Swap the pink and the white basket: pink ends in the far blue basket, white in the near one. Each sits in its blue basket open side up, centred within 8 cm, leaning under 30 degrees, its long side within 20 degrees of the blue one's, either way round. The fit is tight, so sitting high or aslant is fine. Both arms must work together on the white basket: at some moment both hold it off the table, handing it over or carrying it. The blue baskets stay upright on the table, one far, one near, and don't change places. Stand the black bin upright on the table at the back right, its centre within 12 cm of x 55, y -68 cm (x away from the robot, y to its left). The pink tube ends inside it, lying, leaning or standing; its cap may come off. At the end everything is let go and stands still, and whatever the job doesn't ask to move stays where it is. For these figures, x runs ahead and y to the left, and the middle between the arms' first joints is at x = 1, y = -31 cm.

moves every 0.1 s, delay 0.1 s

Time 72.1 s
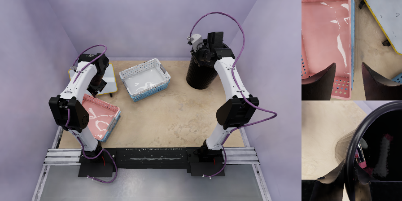C560 R571650404480566573578466552015 L423670359450587502541521589048

R501497499
R500497498
R498497498
R498497498
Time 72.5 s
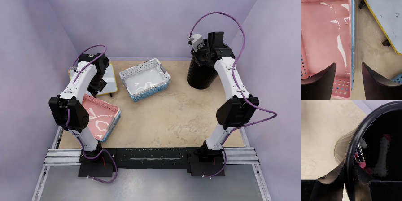C560 R572650405481566573578465552015 L423670359450587502541521589048

R498497498
R498497498
R498497498
R498497498
R497497498
R497497499
R497497499
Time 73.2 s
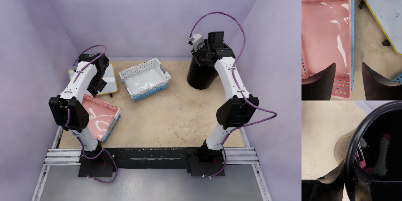C560 R572650404482566573578465552015 L423670359450587502541521589048

R497497499
R497497500
R497497500
R497497500501500501540
R497497500501500501540
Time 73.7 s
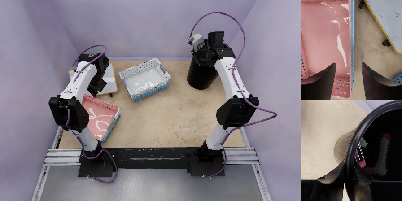C560 R573650404482567572578465552016 L423670359450587502541521589048

R496497500501499502540
R494497501501498502507
R494497501501498502500
R494497501501498502500
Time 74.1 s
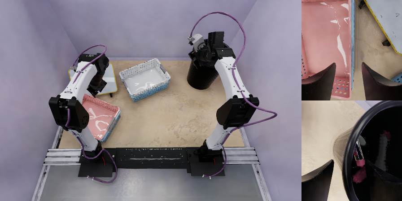C560 R574650404484567572579464550057 L423670359450587502541521589048

R494498500501498502500
R494499500
R494494500
R494489499
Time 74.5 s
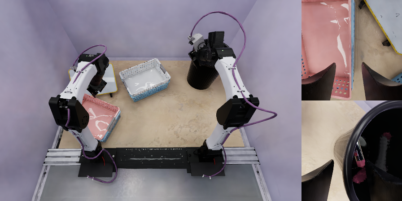C560 R573649404482567573579465551057 L423670359450587502541521589048

R493479497
R492474495
R486473494499500501500
R479478493497500502500
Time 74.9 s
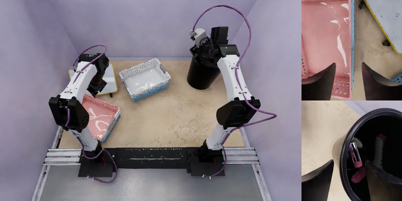C560 R572640404482562576579463549057 L423670359450587502541521589048

R468493496495500505500
R462504499494501507500
R461516504492503508500
R460520509492504509500
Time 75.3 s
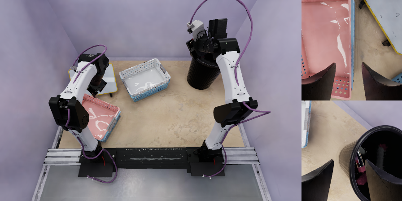C560 R562631403476560577580468551057 L423670359450587502541521589048

R462524514493505510500
R465527515493505510500
R467529518494506511500
R468527522496505511500
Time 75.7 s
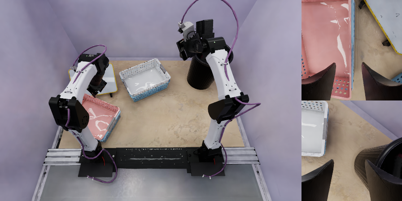C560 R548638406470563572584482551057 L423670359450587502541521589048

R467527525497505512495
R467528525497504512495
R466529525497504513495
R465529525497503513500
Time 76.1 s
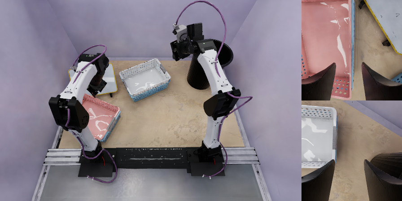C560 R541646411467563570587492548053 L423670359450587502541521589048

R466529524498502513500
R469528522498502512500
R475521517499501509500
R480521514499501507500
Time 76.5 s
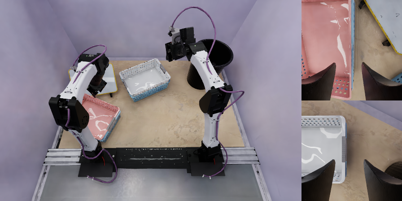C560 R533654417461562568589504546052 L423670359450587502541521589048

R483522511499500505500
R485522510499500504500
R487524509498500503500
R488527507497500502500
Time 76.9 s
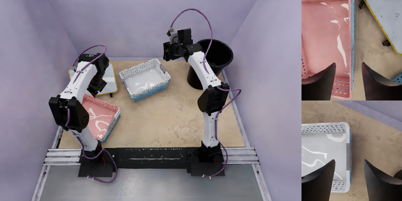C560 R529656420458559569589510545052 L423670359450587502541521589048

R490528505497500501500
R491526503497499500500
R492526502
R493525503
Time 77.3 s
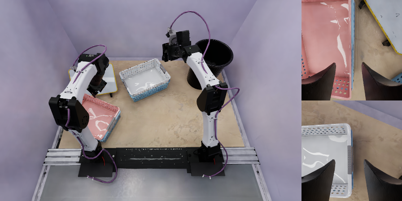C560 R528659421458559569589512544052 L423670359450587502541521589048

R493526503497499499500
R494524502497499499500
R494521501
R494518501
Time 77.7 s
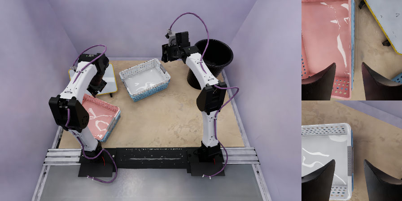C560 R527662421458560568589513544052 L423670359450587502541521589048

R495516501
R495516500
R495516500
R495516500
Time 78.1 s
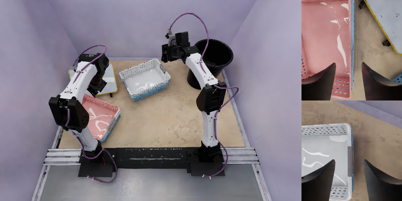C560 R527662422457559568589513544052 L423670359450587502541521589048

R497513500
R499508500
R501502500
R502497501
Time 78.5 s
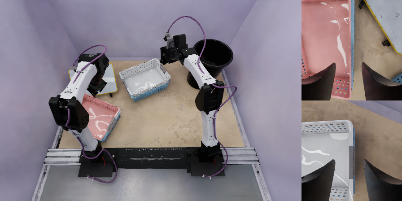C560 R526667421457562566588513545052 L423670359450587502541521589048

R502495501
R502495501
R502496500
R501496500
R501496500
R501496500
R501496500
R500496500
R500500500
R500504500
R499516499 L499506499
R499526498 L498512498
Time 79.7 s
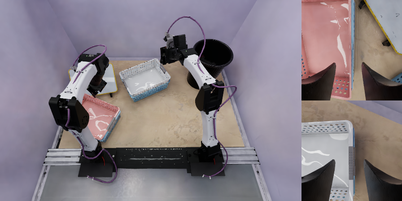C560 R526668422457561566588513545052 L423670359450587502541521589048

R499528497 L498522496
R498516499503500501500 L497527495
R496503503506500502500 L496525497
R496492504507500502500 L497515500504499499500
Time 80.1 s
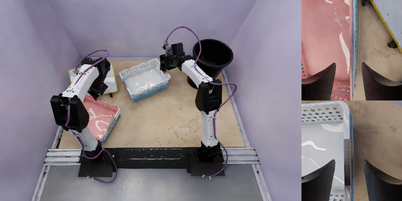C560 R526682420458566563589514544052 L423678357450586499541525588048

R496489503506500502500 L497509502505500499500
R496490501505500502500 L498506502505500499500
R497491500504501501500 L498507499504500499500
R497493499504501501500 L498507498503500499500
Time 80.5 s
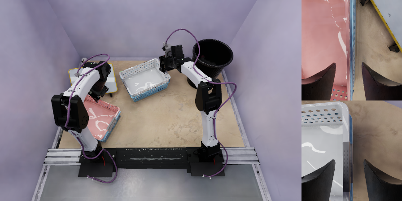C560 R525684421458564565588513545052 L423683357450587500540524588048

R498491499503501501500 L498505498503500499500
R498492499503501501486 L499504499503500499483
R499491500503501501486 L499504499503500499483
R500493499503501501490 L499505498503500499488
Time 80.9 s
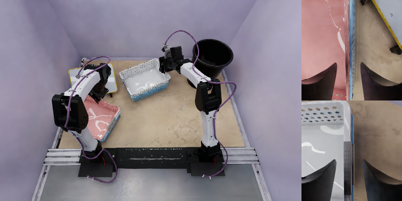C560 R525686421457563565588513545044 L422686357450587500540523588038

R500493499502501501479 L499503497502500499479
R500491499502501501480 L499499498502500499480
R499488500503501501485 L499496499503500499485
R499488499 L499496498
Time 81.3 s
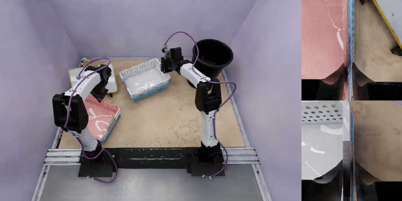C560 R525687421457563565588513545019 L422688357450587500540523589012

R500488499 L499496498
R500489498 L499496497
R500488499 L499496497
R500489500502501501492 L499498498500500499495
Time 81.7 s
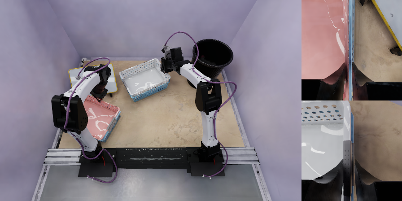C560 R525686420457562566588513545019 L422687357450587502540521589012

R500494500501501500492 L500501499500500499495
R500500500500501500494 L500502499
R500504500 L501502499
R500504500 L501502499
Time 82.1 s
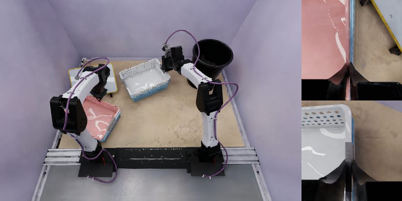C560 R525683421457560567588512545012 L422686357451587503540520589005

R500504500 L501502499
R500504500499500500489 L501502499499500500496
R500504500499500500489 L501502499
R500504500499500500490 L501502499
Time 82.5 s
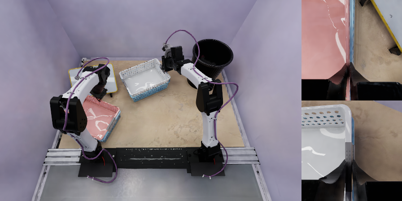C560 R525683421457560567588512545011 L422686357451587503540520589005

R500504500
R500504500
R500504500
R500504500
R500504500
R500504500
R500504500
R500504500
R500503500
R500503500
R500503500
R500503500
R500503500
R500503500
R500503500
R500497500
R500492501
R500482502 L500496500
R499473502 L500490500
R499461501 L500480500
R499449501 L500469501
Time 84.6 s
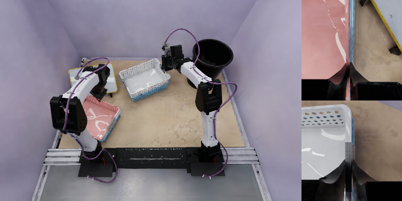C560 R525682421458563565589513545011 L422686357451587502540520589004

R500441501 L500457501
R500439500503500501490 L499447500
R502443494 L497443497
R504449489501500501490 L496443495
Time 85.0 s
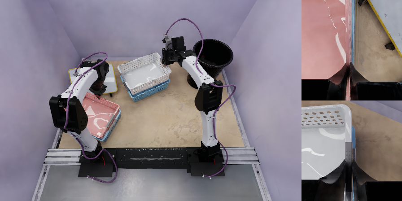C560 R524668422458561567589512545011 L423678358453588503541519589004

R511461476500501500490 L497450502500504503496
R517468467499502500490 L500456510501507503496
R522470458500503500490 L505467521501514503496
R525459455505504502490 L510475528500520504496
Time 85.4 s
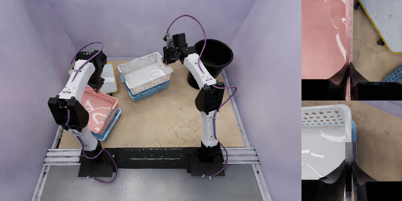C560 R526666417460566563589513543011 L423667362453588505542517589004

R525452457509504504490 L518480529500526504496
R525453463512505505490 L523481528500529504496
R526458469513505505490 L527479522501531503496
R526467470512505504490 L530475519503531503496
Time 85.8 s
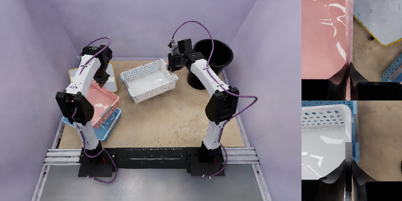C560 R533664401462569562591514540011 L430667371454588512560521578004

R526473470511505503490 L534473513504531502496
R525475469511505503490 L537472511505531502496
R525474469511505503490 L539471509506531502496
R525475469511505504490 L540470508507531501496
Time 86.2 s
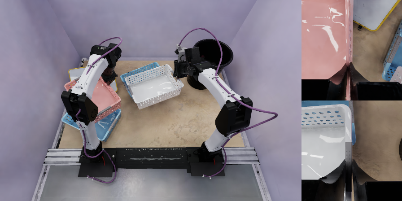C560 R541665388465569564592513536011 L441665373459589522579522557004

R525476469511505504490 L541469507508531501496
R525479468510505503490 L542468506508531500496
R524481468509505503490 L543466505509531500496
R524483468509505503490 L543465504510530499496
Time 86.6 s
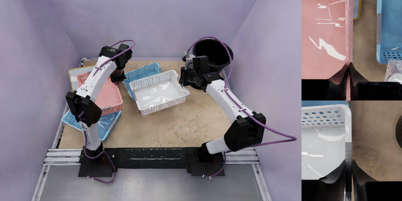C560 R549665375468567567594513532011 L456662373469590532593523527004

R524485467508505503490 L543466504510530499496
R524487466508505502490 L543466504510530498496
R523488465507505502490 L543466505510530498496
R523491463506504502490 L543467506510530498496
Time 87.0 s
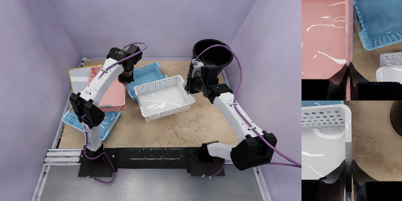C560 R556664365471565570595512528011 L467660371479590538598522503004

R524495462505504501490 L543472508510530498496
R524498460504504501490 L543476509509531498496
R521500459503503501490 L542479511509531497496
R519501459502502501490 L542480514510531496496
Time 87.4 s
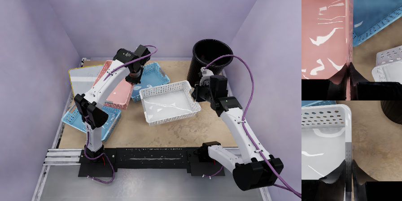C560 R565665352477562575597512520011 L481659370492591542594521473004

R514500466 L541482517511531496496
R509501473501499501490 L541483519511531495496
R503501483501497500490 L541485521511532495496
R499501490501496500490 L541487522511532494496
